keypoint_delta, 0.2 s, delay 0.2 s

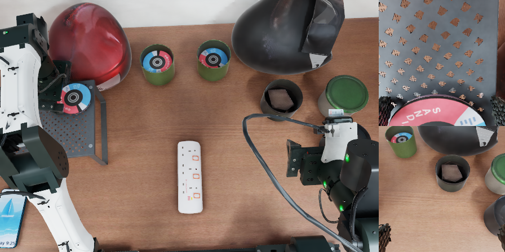R 247 617 195, -4 64 76, 100 0 5, 91. L -356 758 376, -8 100 0, 3 0 100, 91. Camera 909, -1 93 36, 100 1 0

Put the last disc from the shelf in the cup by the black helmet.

R500500500496500500505500501 L515498497504500506497500497
